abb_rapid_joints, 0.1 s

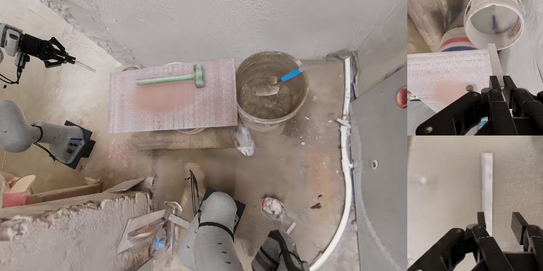R joints -98 21 -4 -164 -1 185 -87, -75 -790 60, -2 1 -100, 27 96 0, 39. L joints -35 -48 30 -158 -15 131 69, 367 341 446, 17 -59 -79, 96 29 -1, 12. Camera 225 -518 1149, 7 25 -97, 39 -90 -20
T_ROB_R: MoveAbsJ [-98.4,20.8,-3.6,-164.4,-0.8,184.8,-86.6], vmax, fine, tool0;
T_ROB_R: g_MoveTo 38.6;
T_ROB_L: MoveAbsJ [-35.3,-48.3,30.1,-157.8,-14.5,130.9,68.9], vmax, fine, tool0;
T_ROB_L: g_MoveTo 12.2;

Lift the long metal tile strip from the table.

T_ROB_R: MoveAbsJ [-103.2,25.0,-0.8,-162.3,-2.6,187.1,-89.0], vmax, fine, tool0;
T_ROB_R: g_MoveTo 37.6;
T_ROB_L: MoveAbsJ [-34.5,-48.5,31.3,-156.8,-13.1,128.9,70.8], vmax, fine, tool0;
T_ROB_L: g_MoveTo 0.3;
